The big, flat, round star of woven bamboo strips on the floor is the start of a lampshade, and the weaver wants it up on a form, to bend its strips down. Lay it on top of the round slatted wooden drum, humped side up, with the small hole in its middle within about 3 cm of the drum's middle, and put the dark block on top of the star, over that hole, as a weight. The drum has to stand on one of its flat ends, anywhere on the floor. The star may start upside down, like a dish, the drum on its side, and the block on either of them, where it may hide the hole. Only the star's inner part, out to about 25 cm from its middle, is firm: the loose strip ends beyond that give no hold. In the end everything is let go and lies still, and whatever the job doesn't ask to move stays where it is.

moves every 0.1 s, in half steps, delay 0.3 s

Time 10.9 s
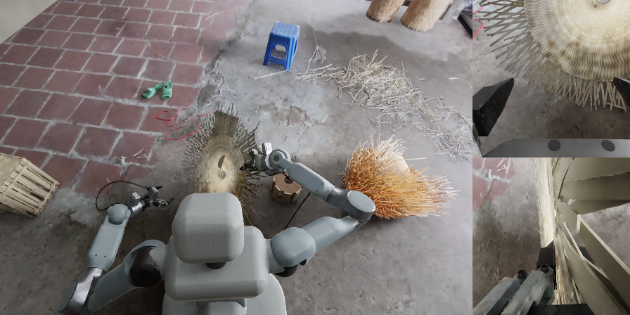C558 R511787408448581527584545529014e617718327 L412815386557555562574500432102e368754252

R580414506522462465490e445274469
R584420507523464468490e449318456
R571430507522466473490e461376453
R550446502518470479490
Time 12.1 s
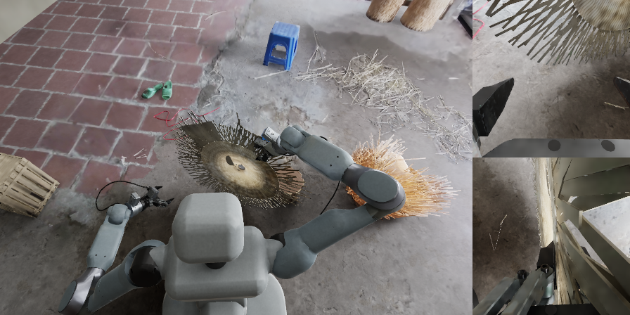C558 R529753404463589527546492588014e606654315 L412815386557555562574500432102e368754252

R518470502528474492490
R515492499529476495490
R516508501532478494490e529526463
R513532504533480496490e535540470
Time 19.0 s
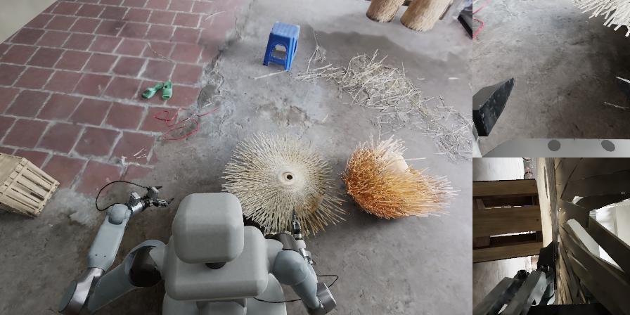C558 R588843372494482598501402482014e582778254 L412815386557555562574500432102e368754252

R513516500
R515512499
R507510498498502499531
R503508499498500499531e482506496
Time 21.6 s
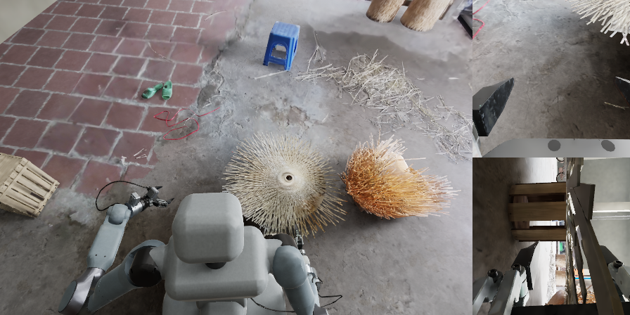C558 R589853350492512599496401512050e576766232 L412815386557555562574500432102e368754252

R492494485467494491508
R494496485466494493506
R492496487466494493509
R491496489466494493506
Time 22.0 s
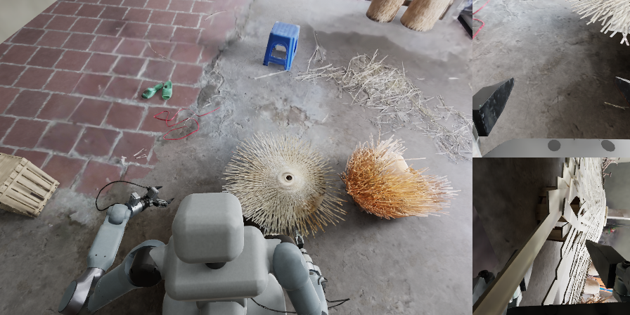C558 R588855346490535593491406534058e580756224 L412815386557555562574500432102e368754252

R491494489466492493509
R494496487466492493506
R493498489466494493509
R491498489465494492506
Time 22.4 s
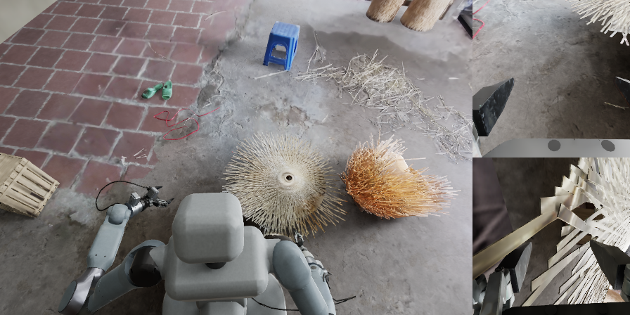C558 R587857342489559580485419557067e586746221 L412815386557555562574500432102e368754252

R491496490466494493508
R492498491466494493506
R491500489466494493509e551492542
R491498495467492491506e552498551
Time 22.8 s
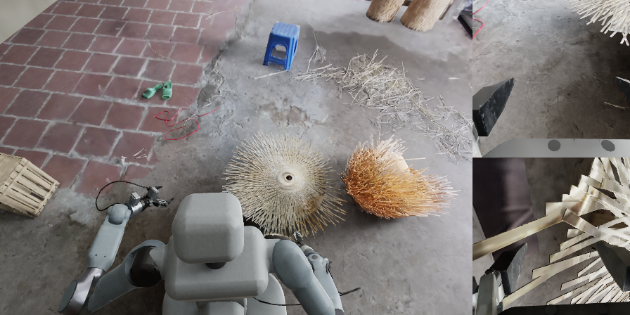C558 R587858338490579561479438576077e593740223 L412815386557555562574500432102e368754252

R488502492466492493509
R488502492466494495506
R490502492468494494509
R490500499475494494506
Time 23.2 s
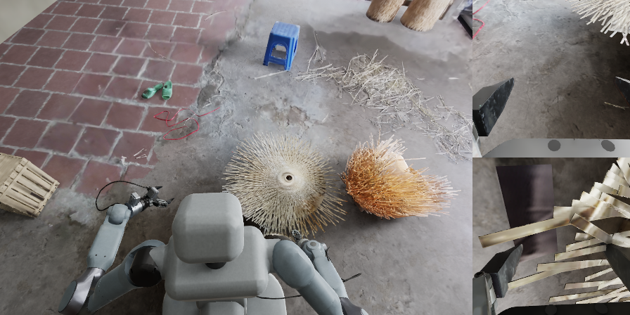C558 R587860333493592538473462588086e602739231 L412815386557555562574500432102e368754252

R491502497480494497500
R493502496480496497506
R496506492475496494505
R495504496477496494500e520520559
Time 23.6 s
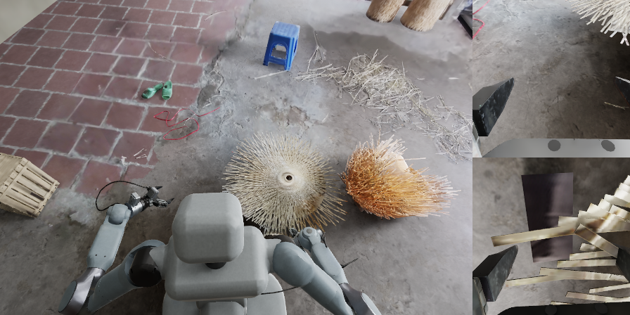C558 R585860330496599516468483593095e608743242 L412815386557555562574500432102e368754252

R497502503490498499500e513508536
R501500504
hold
hold
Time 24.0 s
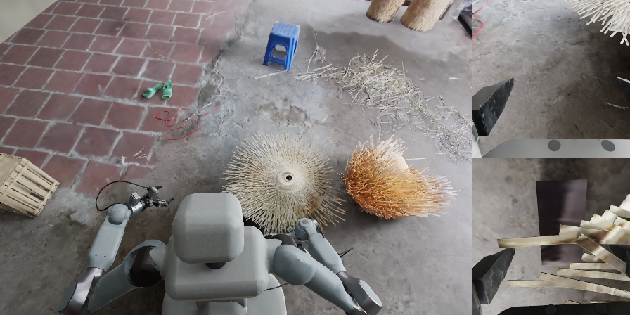C558 R585861328499600500466499594100e612747251 L412815386557555562574500432102e368754252

hold
R497528501
R494554504500504500500
R492566504500506500500
R494560504e457558496
R497540503e458550488
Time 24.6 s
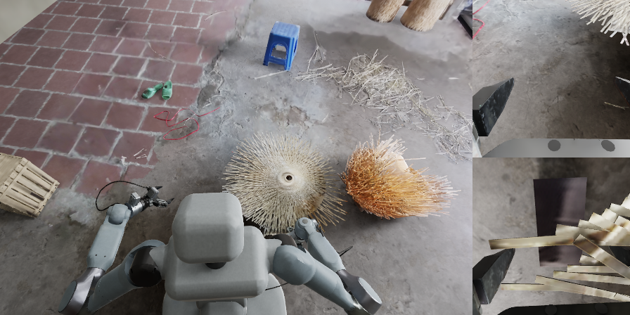C558 R584864329499600501466499594100e611749252 L412815386557555562574500432102e368754252

R496532501
R504530508
R499530502e468534496
R497526501e461536489
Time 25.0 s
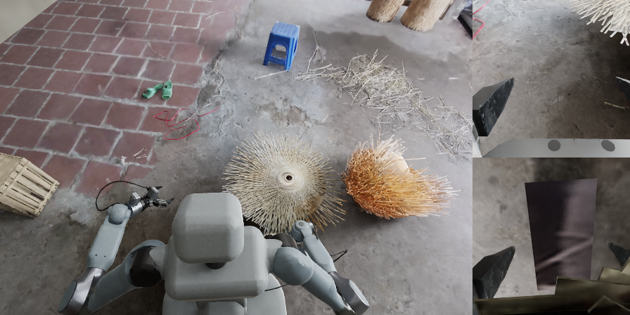C558 R583875329499600500468499595100e604758251 L412815386557555562574500432102e368754252

R497520501
R503510505
R501508504
R497512503e468526494
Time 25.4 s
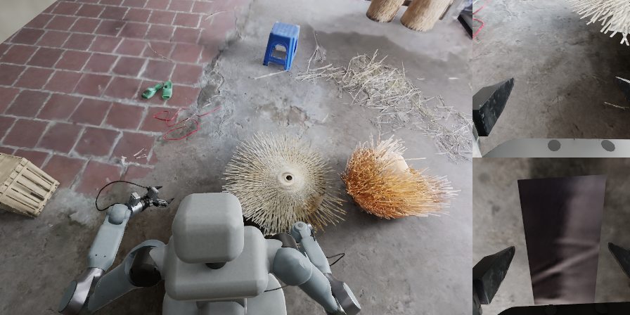C558 R583880329499600500468499595100e599763250 L412815386557555562574500432102e368754252

R497516501e461530491
R497516501
R503508505
R498502506500502500460
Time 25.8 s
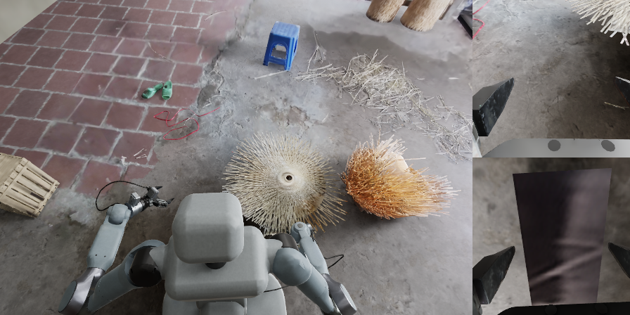C558 R583883329499600501467499595100e596765250 L412815386557555562574500432102e368754252

R497500503500502500460e488510498
R499500502500500500460e488508498
R499500502500500500460
R499500502500500500460
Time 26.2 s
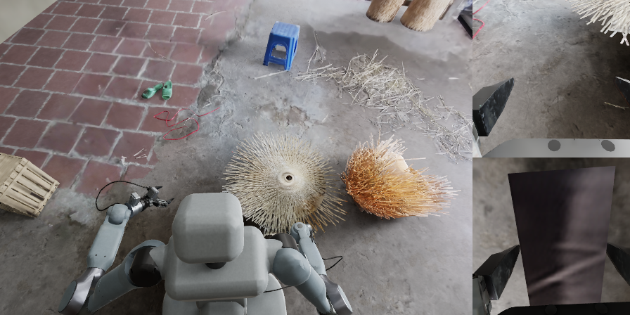C558 R584884329500600500469500595082e594768249 L412815386557555562574500432102e368754252

R499500502500500500460
R499500502500500500460
hold
hold
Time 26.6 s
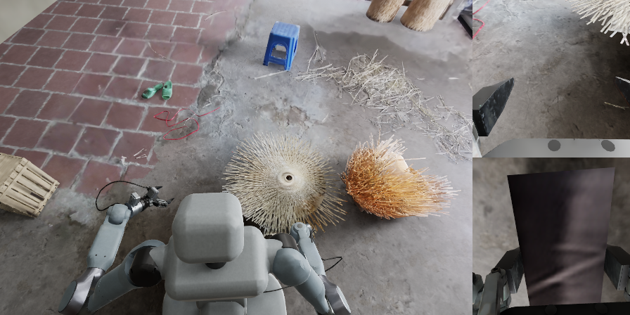C558 R584884329500600500469500595070e593768249 L412815386557555562574500432102e368754252

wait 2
R513470481
R524442460
R541444448
R544460451
R544466451
R543466453
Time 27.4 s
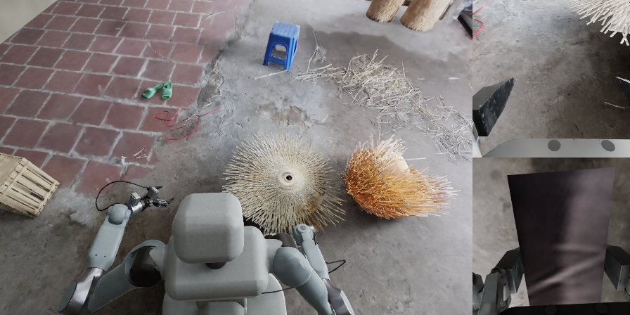C558 R586878324499600500469500595070e594763244 L412815386557555562574500432102e368754252

R534448463503498499490
R527430471504498499490
R515404488508496501490
R509386499511496499490
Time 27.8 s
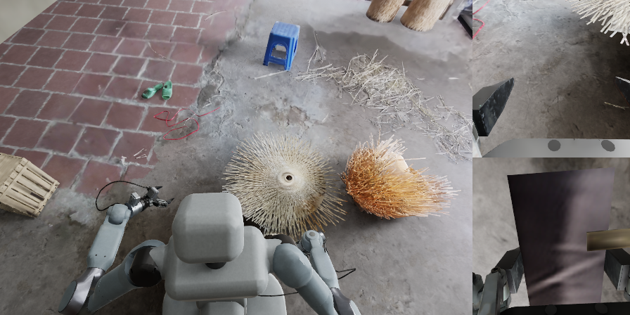C558 R594871315499600500469500595070e597753236 L412815386557555562574500432102e368754252

R508384520511496499490e519422475
R510392533511496499490e525432489
R519404561511494497490
R521414577509494497490
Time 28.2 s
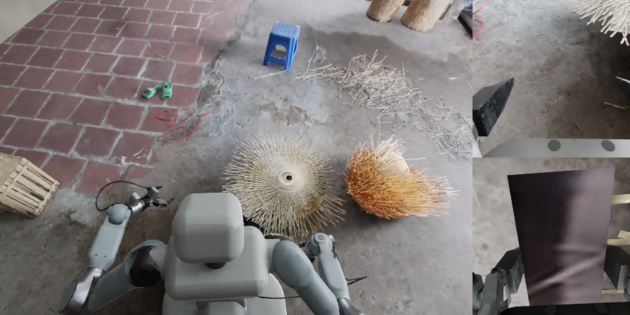C558 R596850313498600506468493594070e599739228 L412815386557555562574500432102e368754252

R517434582509494497490
R509452579507494498490e550484553
R506462571e556476561
R509476543
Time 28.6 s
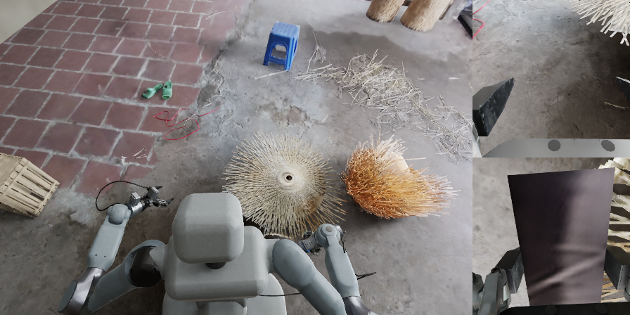C558 R600834326498599512464488593070e605732231 L412815386557555562574500432102e368754252

R504484544501498498490
R499486559500496500490
R498484569e550472576
R495492564499496497490e554458590
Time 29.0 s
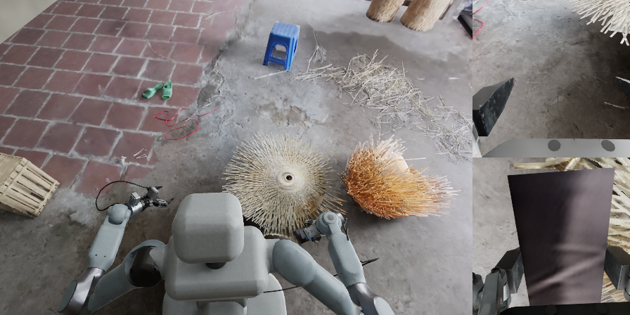C558 R600829335498599513463488592070e614730242 L412815386557555562574500432102e368754252

R493498565496494499490
R490498568496494499490
R493496571e538448612
R490496575496496499490e535428623
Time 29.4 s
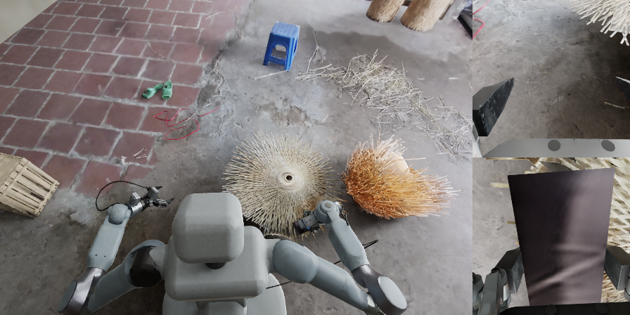C558 R599827349498599512460488591070e622724258 L412815386557555562574500432102e368754252

R496498568497494497490
R499500567497494497490
R495500570496494499490
R499498571495494496490
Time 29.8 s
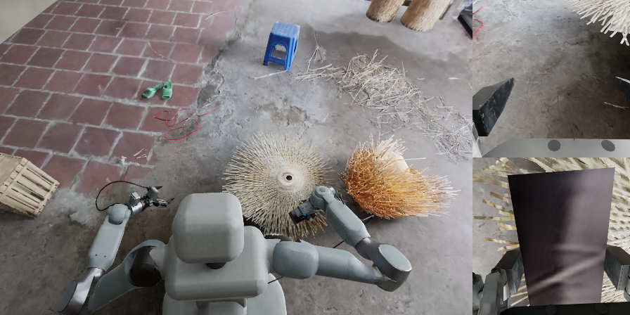C558 R596826362497599510458489590070e628715278 L412815386557555562574500432102e368754252

R500500568496496494490
R497502566495496496490e475472595
R494500568e474490578
R492500573496496499490
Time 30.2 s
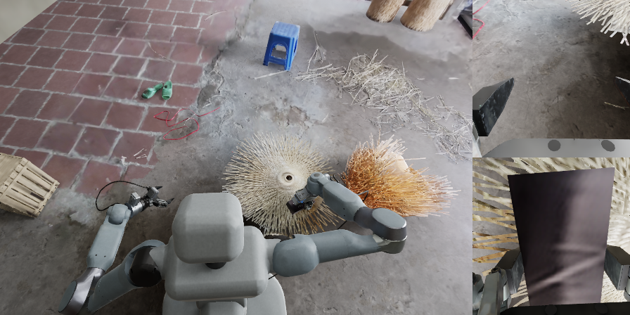C558 R594826376497600508455492589070e627700302 L412815386557555562574500432102e368754252

R492498575496494499490
R494496576
R492498573499496497490
R490500575497496497490
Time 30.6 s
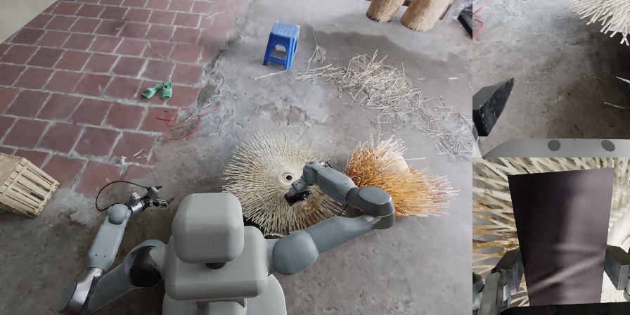C558 R592826388498600504452496588070e621695320 L412815386557555562574500432102e368754252

R490498575496496499490e465518560
R493504571498496499490e466528552
R494510568498498499490
R492508556
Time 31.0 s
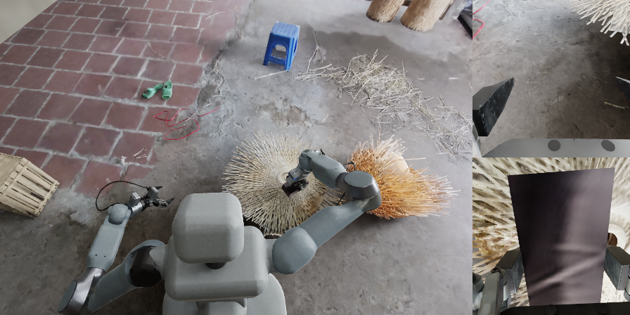C558 R590825403499600502449498586070e614694334 L412815386557555562574500432102e368754252

R497514546
R500520532
R498520525
R497514522
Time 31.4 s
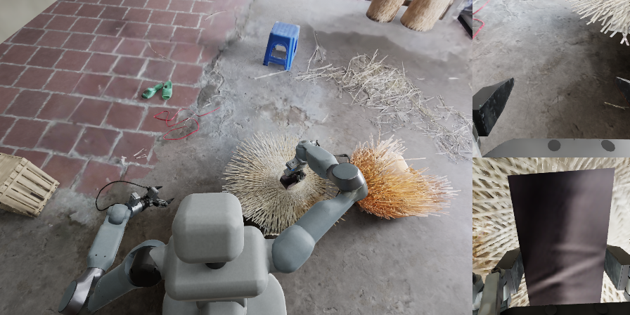C558 R589827415499600500448499585070e607698343 L412815386557555562574500432102e368754252

R496512520
R495510515
R495512509
R496512507
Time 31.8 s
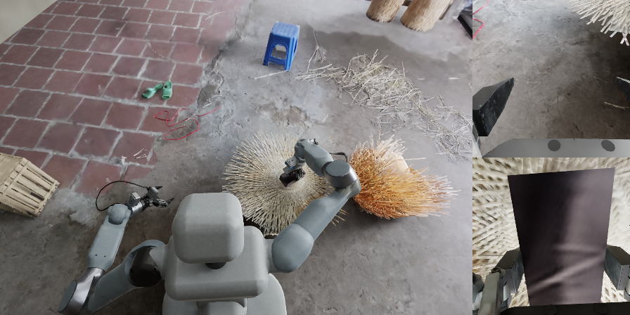C558 R589830419499600500448499586070e603701348 L412815386557555562574500432102e368754252

R495514503
R494510504
R495506503
R495504503
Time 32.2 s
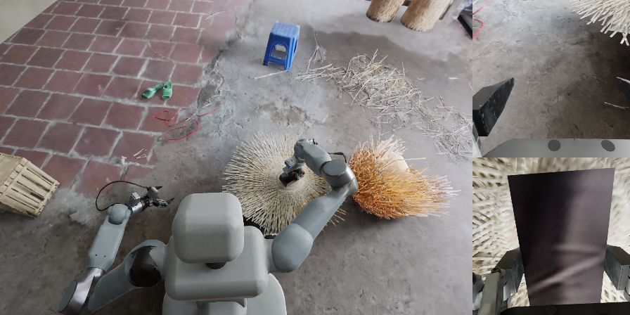C558 R589833420499600500448499586070e602703349 L412815386557555562574500432102e368754252

R493502502
R493502502
R493502502
R495502503
R496502501
R496502501
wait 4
R499500497498498499531
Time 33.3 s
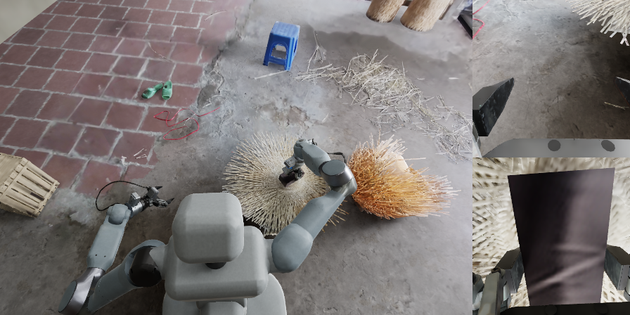C558 R589834421499600501448499586070e601703350 L412815386557555562574500432102e368754252

R499500497498498499531
R503500499500500500528
R509500499500500500511
R507500498
R504498499
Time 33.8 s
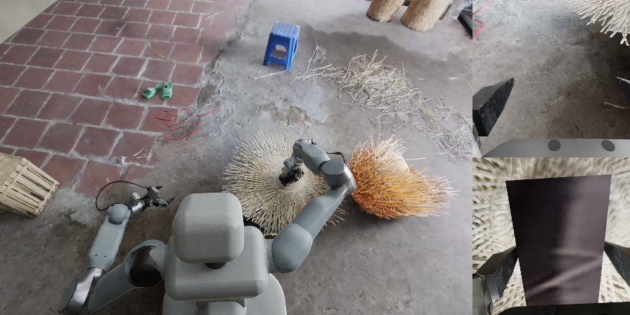C558 R587834421499600500447499585098e601703350 L412815386557555562574500432102e368754252

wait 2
R502464501
R500430500
R501412503
R501414496
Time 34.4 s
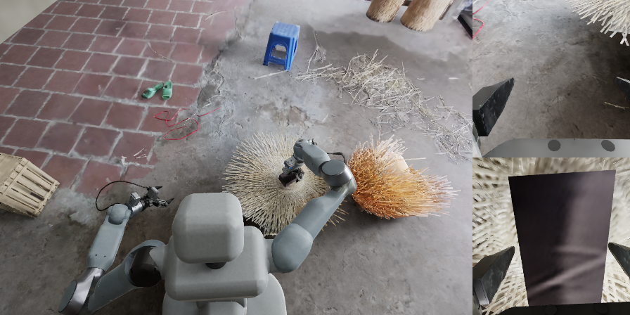C558 R588833420499600500447500585100e602703349 L412815386557555562574500432102e368754252

R507416485
R513418479e540480450
R509450486e529496465
R496482501
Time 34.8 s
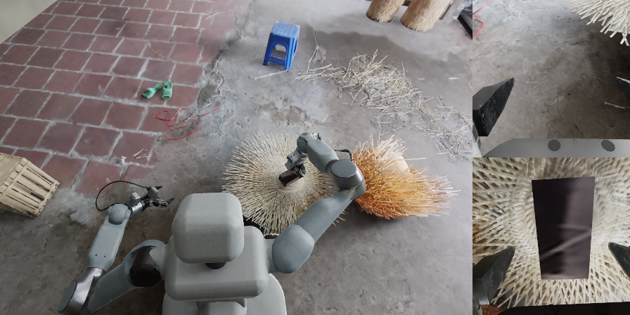C558 R590817419499600500447500585100e606696344 L412815386557555562574500432102e368754252

R491498501
hold
hold
hold
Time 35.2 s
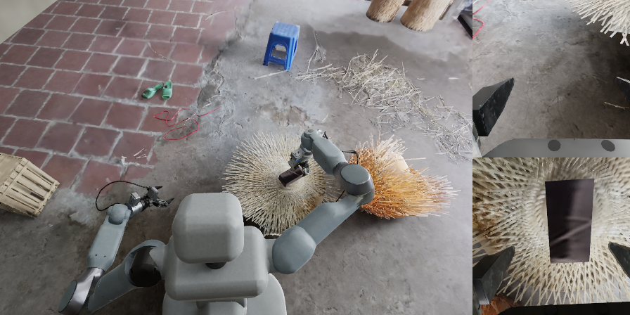C558 R591809417499600500447499585100e611693338 L412815386557555562574500432102e368754252

hold
hold
hold
hold
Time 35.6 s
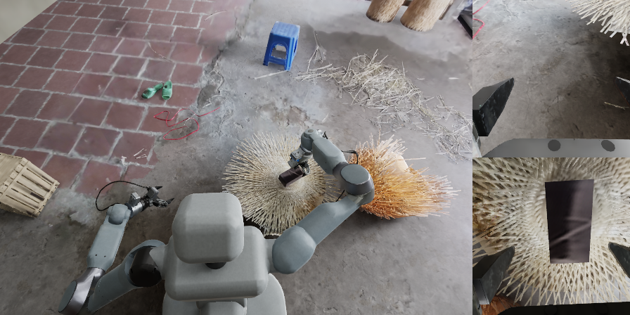C558 R591809417499600500447499585100e611693338 L412815386557555562574500432102e368754252

hold
hold
hold
hold
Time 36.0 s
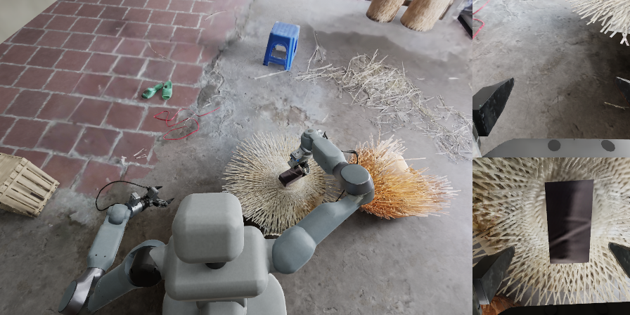C558 R591809417499600500447499585100e611693338 L412815386557555562574500432102e368754252

hold
hold
hold
hold
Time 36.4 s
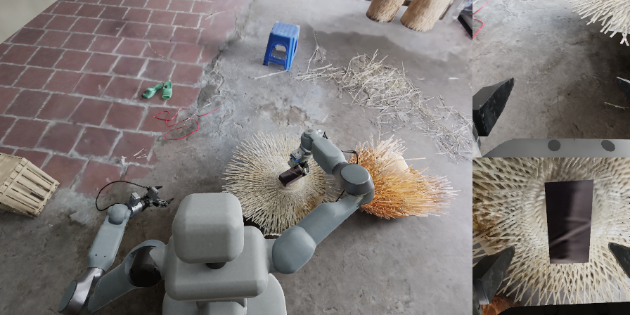C558 R591809417499600500447499585100e611693338 L412815386557555562574500432102e368754252

done
